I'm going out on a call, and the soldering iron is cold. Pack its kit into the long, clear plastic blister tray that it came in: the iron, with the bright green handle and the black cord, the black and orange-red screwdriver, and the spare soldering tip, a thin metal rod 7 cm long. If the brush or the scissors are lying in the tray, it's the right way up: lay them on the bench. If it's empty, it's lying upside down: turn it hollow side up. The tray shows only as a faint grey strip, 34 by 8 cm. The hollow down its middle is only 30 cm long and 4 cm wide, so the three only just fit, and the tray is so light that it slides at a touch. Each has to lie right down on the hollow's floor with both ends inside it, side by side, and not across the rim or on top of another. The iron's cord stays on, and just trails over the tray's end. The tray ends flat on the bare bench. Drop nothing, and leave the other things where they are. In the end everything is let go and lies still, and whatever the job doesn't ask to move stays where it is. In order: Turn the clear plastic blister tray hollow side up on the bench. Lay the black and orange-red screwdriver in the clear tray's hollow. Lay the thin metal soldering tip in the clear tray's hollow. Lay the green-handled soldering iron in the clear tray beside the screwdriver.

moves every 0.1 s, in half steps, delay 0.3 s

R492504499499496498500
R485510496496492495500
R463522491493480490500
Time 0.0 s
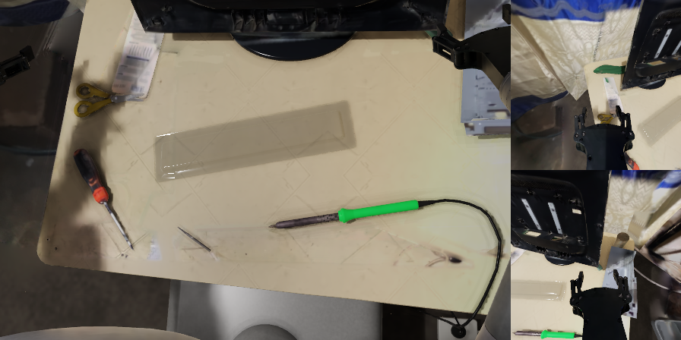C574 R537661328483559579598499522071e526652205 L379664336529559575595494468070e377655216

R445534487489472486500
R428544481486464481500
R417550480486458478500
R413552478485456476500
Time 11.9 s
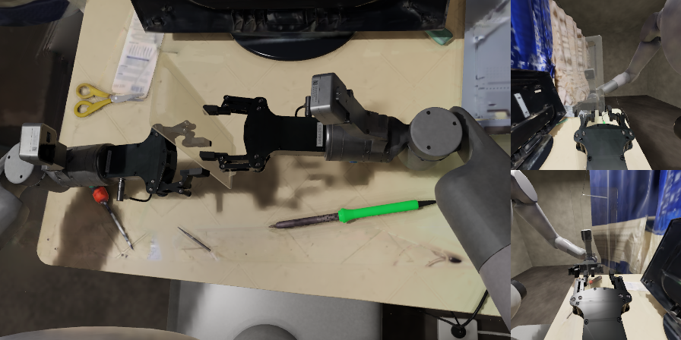C574 R455656296401486505505499600051e551637225 L455655289596474496495500400028e354643230

L500500500500500500490
L500500500500500500495
L500500500500500500495
L500500500500500500495
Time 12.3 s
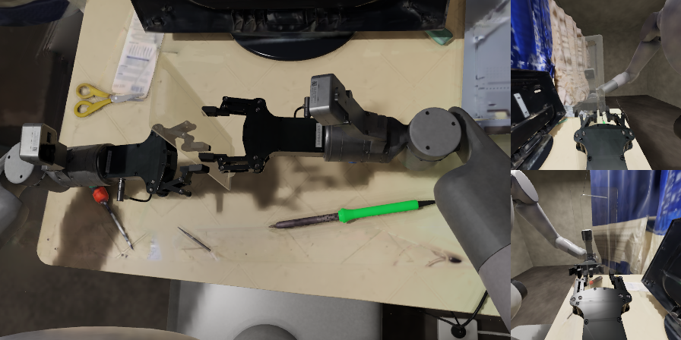C574 R455656296401485505505499600051e551637225 L456655289596474496495500400020e354643231

L500500500500500500505
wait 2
R500502500500500500515 L500500500500500500490
R500502500500500500515
R500500500500500500511
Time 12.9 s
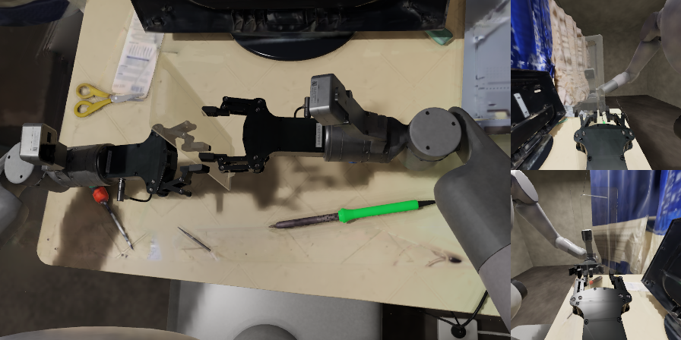C574 R455656296401486505505500600051e551637225 L456655289596474496495500400019e353643231

hold
hold
hold
hold
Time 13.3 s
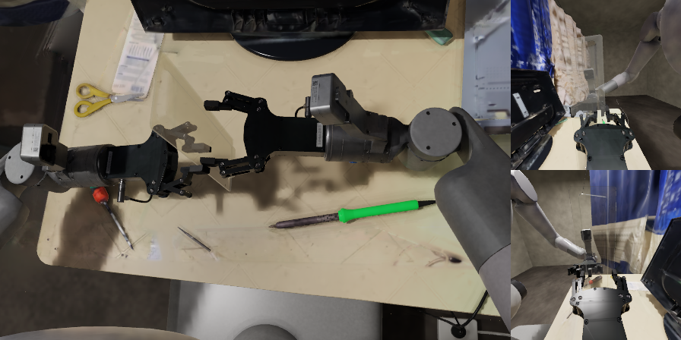C574 R455657296401486505505500600065e551637225 L456656288596474495495500400019e353643231

R510500497
R520500497
R550502497 L500504503499500506490
R574504495 L501508504500500510490
R597514492499500488500 L503516508501500522490e470474517
R610522487499498478500e556438488 L504522509501502532490e466466521
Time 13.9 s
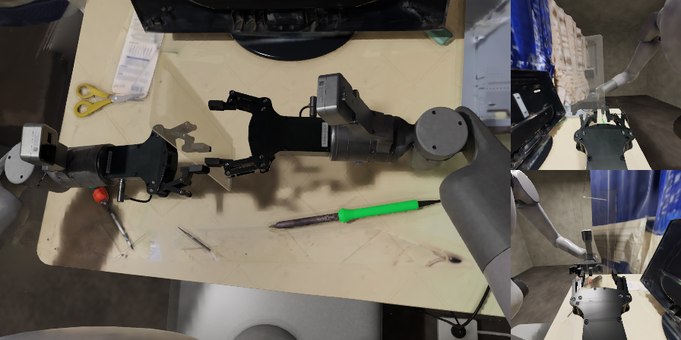C574 R458656296401485505505499600065e553636224 L456656289597474495495500400019e353642231

R596532485501498464494e561426491 L504530512503502543490
R571542481504494452494 L506532515503502548490
R553538480503492450492 L506532515505502549490
R547536482503494450495 L508532517503502550490
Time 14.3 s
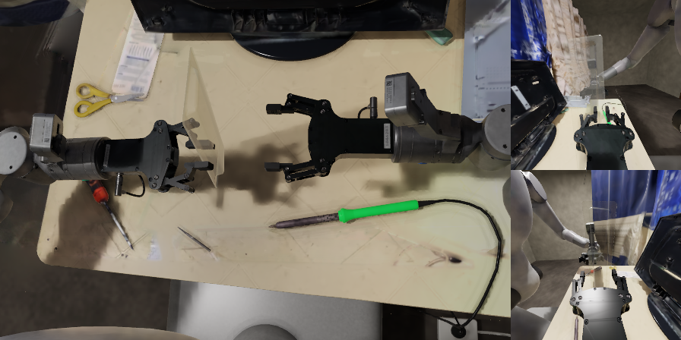C574 R477659294400496504504499600064e561628222 L456660291600493495495499400019e348638234

R543536480504494452492 L506532515503500550490
R541536481502494453494 L506534515505500549490
R541536481502494453492 L507542512502500549490
R541534481504492452495 L509544516502498549490
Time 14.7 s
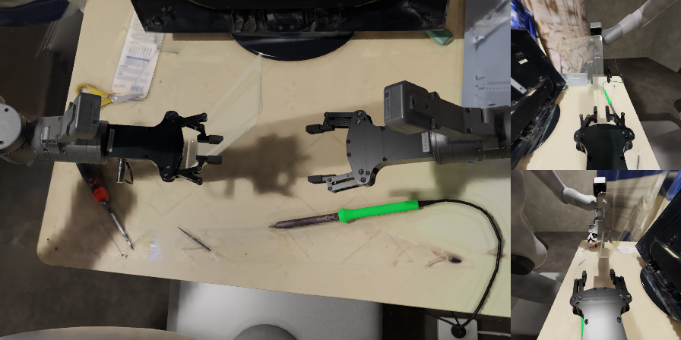C574 R488668290405531499498496600056e569614220 L458668294595530495495499400019e345632240

R543536480504492452493 L510552513501494547490e537512542
R541534481502494453495 L510558510501492547490e545516543
R541534481502494453492 L514568505498492547490
R540534483502494453494 L513570508498492547490
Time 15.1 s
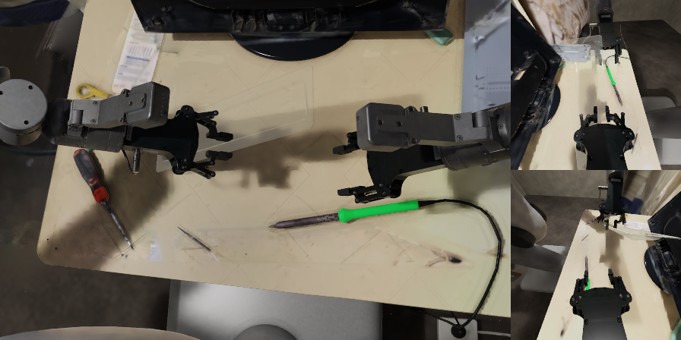C574 R497677286422563496492496600047e573605218 L458678298578563498498499400019e348630248

R538552481503494455492 L510574507498490547490
R536570481503492458494 L510572507498490547490
R519578486499494473500 L508564504499492538490
R504576489499498488500 L506554505501494527490
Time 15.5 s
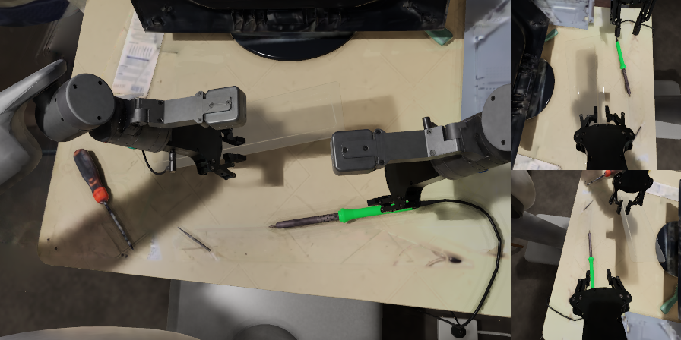C574 R506685283449586495487498599039e574602218 L459693300551586501506498400018e358633258

R502558493 L501548502500496517490
R501540492 L503542500499498508490
R501518494 L499536498
R501508494 L498532497
